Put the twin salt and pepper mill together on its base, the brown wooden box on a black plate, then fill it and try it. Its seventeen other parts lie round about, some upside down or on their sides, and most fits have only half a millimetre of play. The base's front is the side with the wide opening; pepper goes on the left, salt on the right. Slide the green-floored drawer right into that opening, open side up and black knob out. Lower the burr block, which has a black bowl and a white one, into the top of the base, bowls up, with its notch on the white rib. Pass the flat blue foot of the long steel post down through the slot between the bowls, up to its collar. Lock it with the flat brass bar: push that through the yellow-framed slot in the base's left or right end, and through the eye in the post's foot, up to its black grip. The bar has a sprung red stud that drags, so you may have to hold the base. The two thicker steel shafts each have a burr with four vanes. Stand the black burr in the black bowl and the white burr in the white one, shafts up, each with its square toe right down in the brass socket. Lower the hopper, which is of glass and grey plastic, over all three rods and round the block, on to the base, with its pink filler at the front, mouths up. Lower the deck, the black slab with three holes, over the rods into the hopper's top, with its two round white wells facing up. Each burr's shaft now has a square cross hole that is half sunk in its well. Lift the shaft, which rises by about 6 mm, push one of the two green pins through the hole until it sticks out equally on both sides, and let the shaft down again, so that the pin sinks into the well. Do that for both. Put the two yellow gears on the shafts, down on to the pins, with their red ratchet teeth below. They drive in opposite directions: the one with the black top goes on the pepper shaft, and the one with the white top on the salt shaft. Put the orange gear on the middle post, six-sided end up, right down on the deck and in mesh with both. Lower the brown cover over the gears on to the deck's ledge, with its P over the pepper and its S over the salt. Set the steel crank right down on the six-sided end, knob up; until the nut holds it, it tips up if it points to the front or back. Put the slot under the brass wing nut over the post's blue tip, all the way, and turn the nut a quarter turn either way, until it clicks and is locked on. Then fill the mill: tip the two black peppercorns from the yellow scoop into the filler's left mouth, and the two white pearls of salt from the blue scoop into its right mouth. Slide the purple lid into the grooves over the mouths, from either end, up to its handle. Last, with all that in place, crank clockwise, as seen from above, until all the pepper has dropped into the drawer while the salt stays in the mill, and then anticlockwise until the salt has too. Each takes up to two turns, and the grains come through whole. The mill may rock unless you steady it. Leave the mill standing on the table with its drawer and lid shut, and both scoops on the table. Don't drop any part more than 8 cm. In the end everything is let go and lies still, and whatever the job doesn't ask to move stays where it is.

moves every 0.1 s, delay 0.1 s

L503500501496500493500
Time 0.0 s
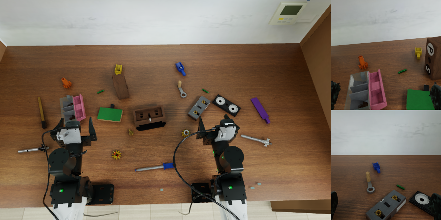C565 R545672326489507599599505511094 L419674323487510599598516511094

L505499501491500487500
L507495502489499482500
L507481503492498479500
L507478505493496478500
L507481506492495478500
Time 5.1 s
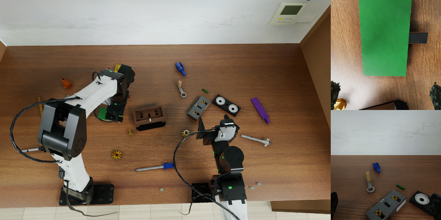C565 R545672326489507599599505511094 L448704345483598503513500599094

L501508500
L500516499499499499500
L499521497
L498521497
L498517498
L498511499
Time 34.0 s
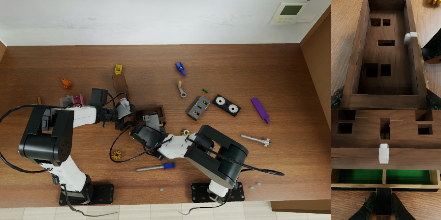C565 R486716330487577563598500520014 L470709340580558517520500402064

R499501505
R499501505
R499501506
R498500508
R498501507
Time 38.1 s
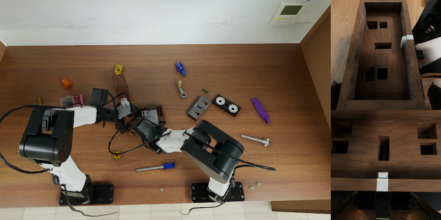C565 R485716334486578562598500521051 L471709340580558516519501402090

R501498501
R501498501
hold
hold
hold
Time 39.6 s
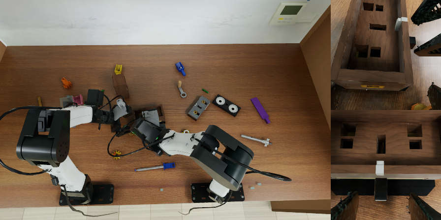C565 R487710330488578561598499521051 L465709336578561512524489403090

R530475493501507503500 L483448510511500496500
R539489498498508500500 L487451506508499495500
R532497500498506499500 L492462506507499496500
R531495501498507500508 L495462507505497495494
R534495500497507500508 L498460505501496494494
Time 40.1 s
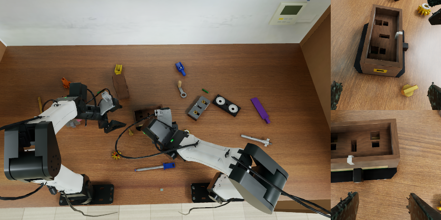C565 R499699327490577563599501514053 L457695336580558516528488405089

R541493501496509500500 L497455505498493493500
R527496500497505501500 L499462506500495494500
R526498501496506501506 L500463506499494493500
R531500501494507500506 L501462505496493492500
R537498503494510500500 L502458505495492492500
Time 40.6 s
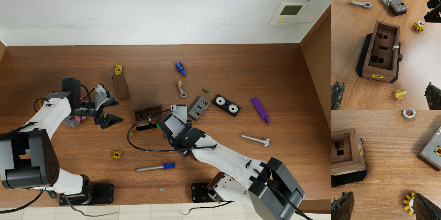C565 R514694329499578563600502500062 L455685336582555518534479409085

R537497506494512501508 L504453506494491490494
R536498509494513502508 L506451505492491489494
R526497510496510503500 L506458504493492490500
R523493515497512504507 L508456504491492490500
R525491518497515504507 L510453503488491488500
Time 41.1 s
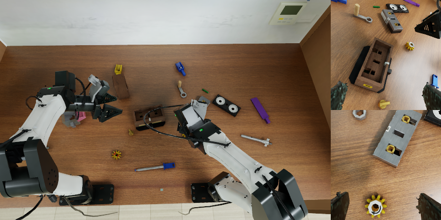C565 R531694331512581557598500478072 L456672338585549521542463417080

R525494523496518504510 L513448504486491487500
R521500524495520504507 L515446502484491486500
R510506525495519504508 L518447501483492486500
R502508525497518504505 L519448500482493485500
R495510523498516504506 L520449500481494485500
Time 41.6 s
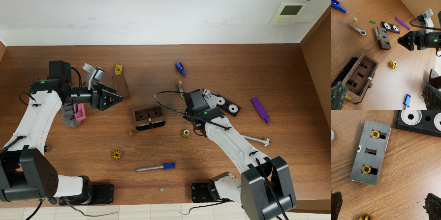C565 R540694338524585548590500456086 L459658341588541523545441433080

R492511521499514503500 L521450500481494485500
R490510519499512502500 L523451500481495485500
R489510517499510501500 L525452499480496485500
R490511515500508501500 L527456499480497486500
R492512513500506501500 L526461499481498488500
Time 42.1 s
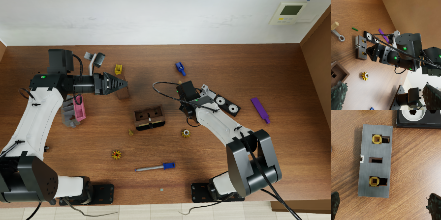C565 R538698344529587541581500442091 L466644344592531522538419455080

R494511511500504500500 L523467497483498490500
R495508512 L520473497487499492500
R496507511 L518477497490499493500
R497506511 L516479497493500494500
R498507509 L514482496494500496500
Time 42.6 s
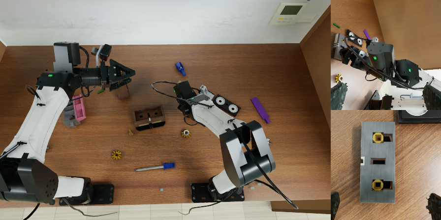C565 R537702346530587539579500438091 L474637346595525520530409472080

R499508508 L513485496495501497500
R499508507 L513485497497501497500
R500509506 L513484499499500497500
R500509505 L512485500499500497500
R500509504 L509489499
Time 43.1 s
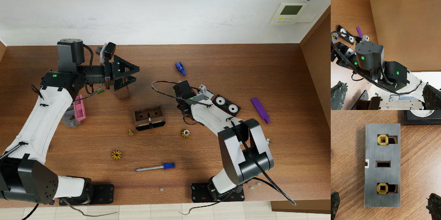C565 R537703348529587540579502438091 L478634346596522518526405480080

R501509502 L506491499
R501508502 L505492499
R501508502 L505493498
R501508502 L505493499504501500500
R501508502 L505493499504501500500
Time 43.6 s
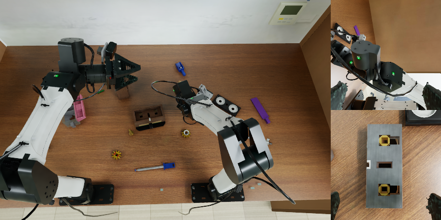C565 R536703348529587541579502438091 L478634346596521518524404484080

R501506501 L503493499503500500500
R501502502 L502494500
L501494500
L500495499
L500496499
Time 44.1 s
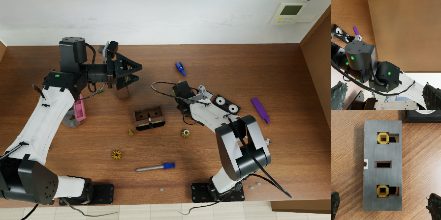C565 R537705348530587539579500439091 L479633346596521518524405482080

R499498502 L500497498
R499499501 L500497498
R499498502 L500497498
R499498502 L500498499
R499498501 L500499499
hold
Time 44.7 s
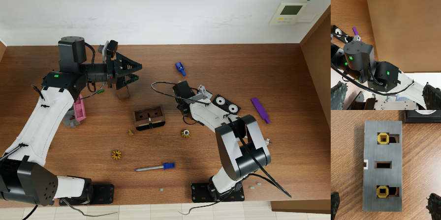C565 R537705348530587539579500439091 L479632346596521518524405481080

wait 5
R501507503
R502513505
R504517504
R505515500
R505515497
R505515496
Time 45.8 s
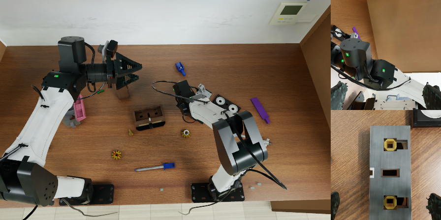C565 R536708352530586541579503438091 L479632346596521518524405481080

R506517495
R506518493497499499500
R506519492496499499500
R507520490495499499500
R506517490495500499500
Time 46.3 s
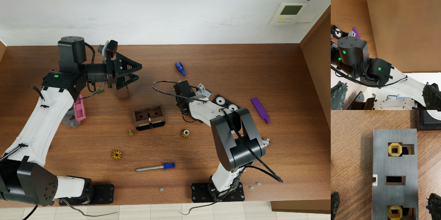C565 R537710354529585543579504439091 L479632346596521518524405481080

R505514489496500500500
R504512489496499500500
R504511489496499500500
R504511489496499500500
R503511489496499500500
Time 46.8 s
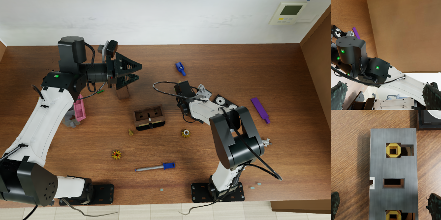C565 R538712354530586542579503439091 L479632346596521518524405481080

R502508492497500500500
R500505496
R500504497
R500503498
R500502499
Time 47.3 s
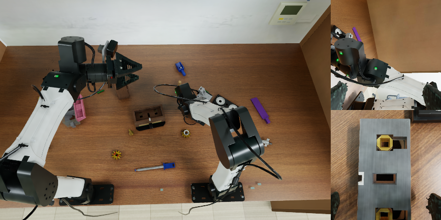C565 R539714351530587540579501439091 L479632346596521518524405481079

hold
hold
hold
R500500500500500500460
R499500500500500500460
R499500500500500500460
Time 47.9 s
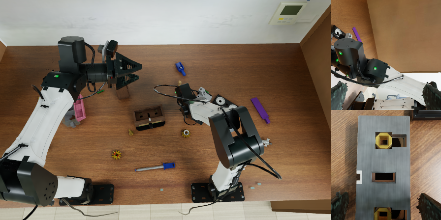C565 R539714351530587539579501439062 L479632346596521518524405481079

R500499500500500500460
R500499500500500500460
R500499500500500500460
R500499500500500500460
hold
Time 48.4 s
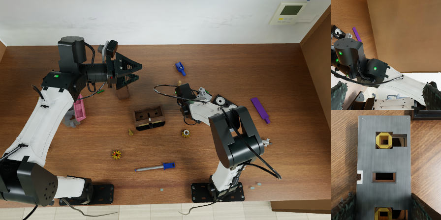C565 R538714351530587539579501439050 L479632346596521518524405481079

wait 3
R499486500501500501490 L510500489496503504500
R499472499 L521499478492505508500
R498463501503500503490 L525494477495506509500
R490456506510500510490 L517492489501503507500
R484450512517500516490 L508496498502501505500
R482447509520501520490 L505500501501500505500
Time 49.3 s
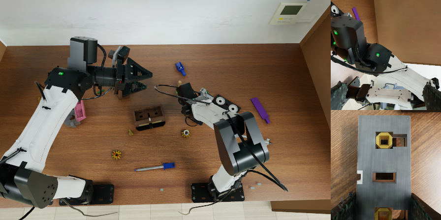C565 R538709347526589536580501440050 L487631337595529508530405490079

R483453502518501522490 L505501501500500504500
R483460497516501522490 L506502502500500504500
R482461496516501523490 L505503502499500504500
R480459496517500524490 L505503503499500503500
R480458496517500524490 L506504505
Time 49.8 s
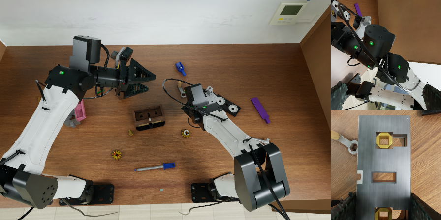C565 R532695345503585553575533442050 L489630334594532507533406490079

R480458496517500524490 L507505506
R480458496516500525490 L507506507
R479458494516499525490 L506506508
R477457493516499525490 L506508508497499502500
R477457493516498525490 L506509508497499502500
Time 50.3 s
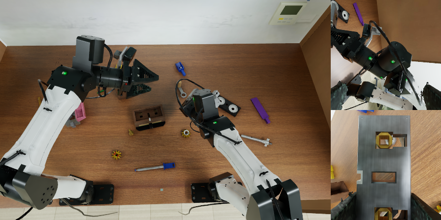C565 R526683342480571567560563451050 L491630334594533506533406489079

R477456492515498525490 L506508508498499502500
R478456491515498525490 L505507507498498502500
R477456490515497526490 L505507507498498502500
R477456490515497526490 L504508507498498502500
R477456488515497525490 L503508507498498502500
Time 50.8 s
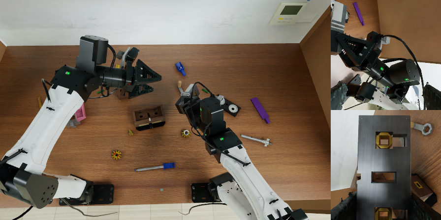C565 R520671340463549579537585464050 L493630334594533506534406489079

R478456488515497525490 L503509507497499502500
R480456488515498525490 L503509507497499502500
R482456488514498525490 L503509507498499501500
R483457487514498525490 L503508507
R485457488514499525490 L503509506497499502500
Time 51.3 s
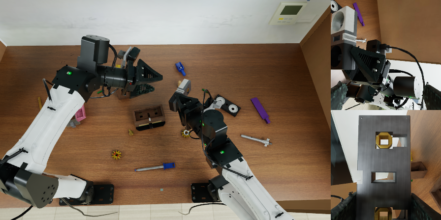C565 R512658336450521584510598481050 L494630334594533506534407488079

R487457488514500524490 L502510505496499502500
R493468492509501517490 L502510505497499502500
R496470492509502516490 L501509505497499502500
R496469493510502516490 L501506503
R495467492510502516490 L501503501
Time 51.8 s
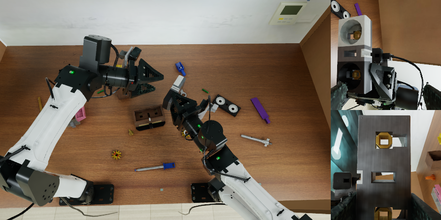C565 R506648333446498584486599494050 L494632336594534506535407490079

R498476495507502512490
R499480495506502510490
R499479495506502510490
R498479494506501510490
R499479495506501509490
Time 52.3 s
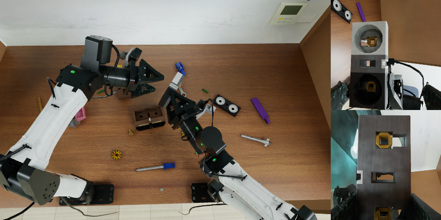C565 R504642331448485584474597501050 L495633336594535506535407492079

R499479494507501509490
R498478494507500509490
R498481494506500508490
R500484495505500506490
R501486495504500505490
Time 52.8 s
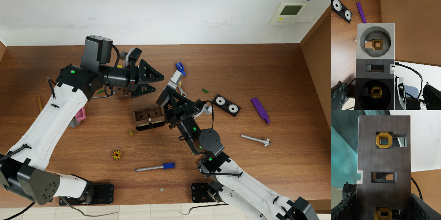C565 R502639331449478583467594505050 L495633336594535506535407492079

R501486495504500504490
R501486495504500504490
R501486495504499504490
R501486495504499504490
R501488495504499503490
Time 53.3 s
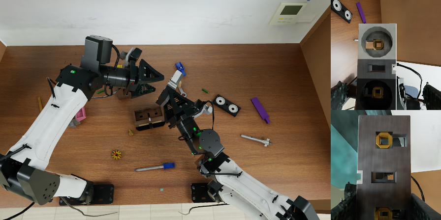C565 R503639331450477584466594506050 L495633336594535506535407492079

R500490496503499503490
R501492497
R500496498
R500497499
hold
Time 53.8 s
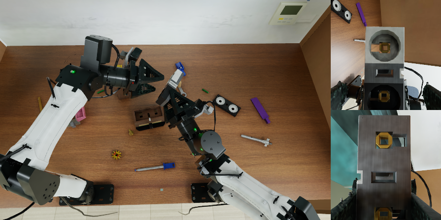C565 R503636330450473583463593508050 L495632336594535506535407491079

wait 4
L506503500
L511505500
L513507501
L509510502
L506512502497498501500
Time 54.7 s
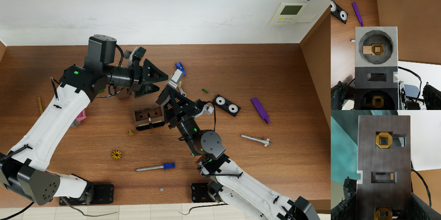C565 R503636330450473582463593508050 L498631335594534505534407489079

L506514503497498501500
L507516502497498502500
L507517502496499502500
L507518502496499502500
L505517503497498502500
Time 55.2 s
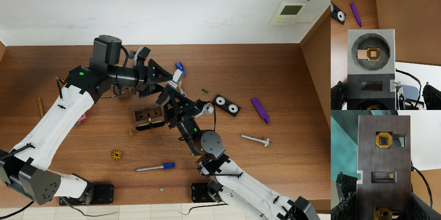C565 R503636330450473582463593508050 L501631335594533505534406489079

L502515502497498502500
L500514502497498502500
L499514501498499502500
L499513501
L499513501
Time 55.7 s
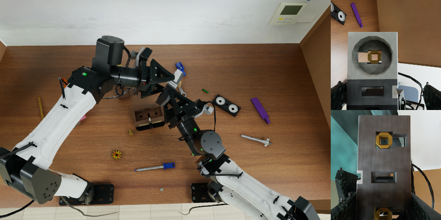C565 R503636330450473582463593508050 L502633336594534506534406490079

L499510501
L500506501
L500503501
hold
hold
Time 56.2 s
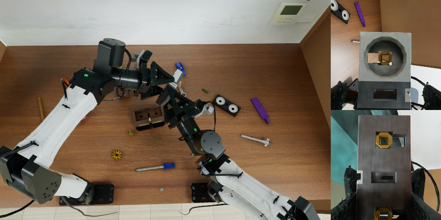C565 R503636330450473582463593508050 L502635336593535506535407492079

L500500500500500500460
L500500500500500500460
L500500500500500500460
L500500500500500500460
L500500500500500500460
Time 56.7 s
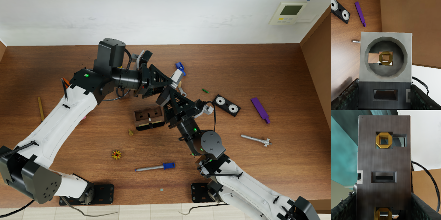C565 R503636330450473582463593508050 L502636336593535506535407492050

L500500500500500500460
hold
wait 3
R500499500500500500528
R500499500500500500528
R500500500500500500523
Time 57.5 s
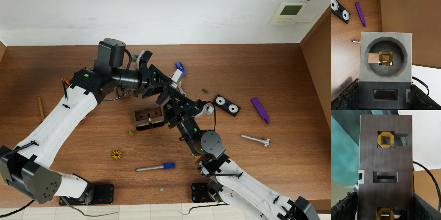C565 R503635330451472582462592509065 L502636336593536506536407493050

R500507501 L500495498
R500507501 L500495498
R500507501 L500495498
R500507501 L500495498
R500507501 L500495498
R499506500 L500495498
R499506500 L500495498
R500506500 L500496498
R500506500 L500496498
R499506500 L500496498
R499506500 L500496498
R499506500 L500496498
R500506501 L500496498
R500505501 L500496498
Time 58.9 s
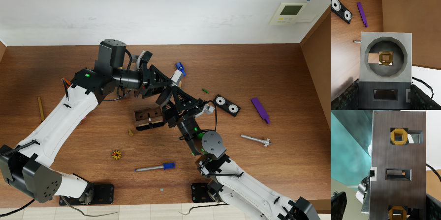C565 R503635330451471582462592509076 L502637336593536506536407493050

R499503500 L500496498
R499501499 L500496498
R499501500 L500496499
L500497499
L500497499
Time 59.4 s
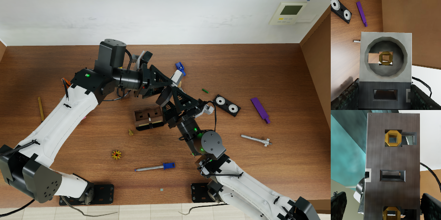C565 R503635330451472583462592508076 L502637336593536506536407493050

L499497499
L500497499
L500498500
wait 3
R504502493
R508504487
R514508477
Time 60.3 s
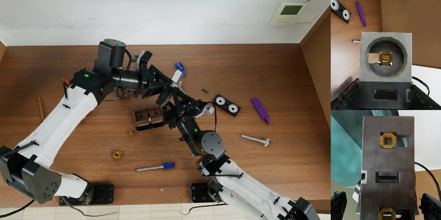C565 R503636329451473582462592508076 L502636336593535506536407493050

R519511471
R520511472500502499500
R530505482500503499500 L494499501502501500490
R539503492500504498500 L487498501503501501490
R537498496502503499500 L485497501504502501490
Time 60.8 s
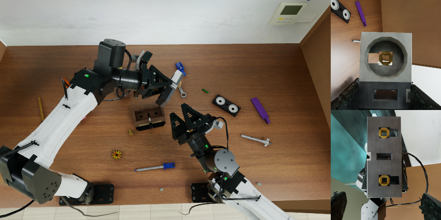C565 R512641318450475583464593506076 L502636335593536505536407493050

R516500492500497493495 L485505505510505503490
R498507489496493486495 L487515507515508506490
R491504486497492482492 L490526508519511508490
R492490484502493481495 L491535512521513510490
R493489486503494479493 L491539514521513511490
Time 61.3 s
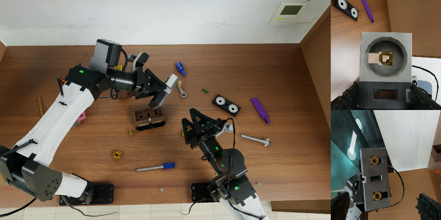C565 R518649317447492584479598496069 L497640334591542501541411479050

R494492487503495478495 L490539515522513512490
R494494489504494477493 L489538515523513512490
R494497491503494476495 L489538514522513512490
R494498492503493475493 L489538513521513512490
R493498492503492475495 L489539512520513512490
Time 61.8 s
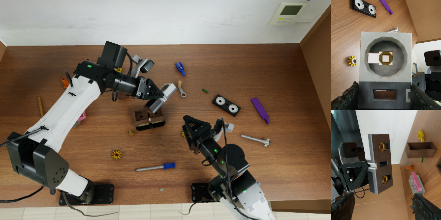C565 R516654313441513580508599490058 L495652336584555497546426451050

R494497493504492476493 L489538511519512512490
R495498494504491476495 L489540510517512512490
R496499495504491476494 L489542508515511513490
R496499495504490477500 L489546506513511513490
R495499494504489477495 L488548505511510514490
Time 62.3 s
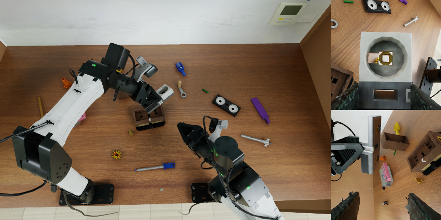C565 R514659310439535571540591490048 L492660339577564501544448427050

R495499495505489477500 L487549505511510514490
R495498495505488478500 L488548504510510513490
R497499497505489478500 L489547502509510513490
R498499498505488478500 L490545501508509513490
R497499499505488478500 L490544500508509513490
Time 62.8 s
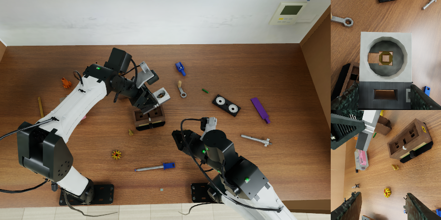C565 R511664305440554559565576497045 L489670342569573505540469414050

R497499499506487478494 L490543499508509512490
R497499499506487479494 L489543499507508512490
R498500500506486479495 L489542498506508512490
R498500501505486479500 L489540498505507512490
R497500501505485480500 L490538497504506511490
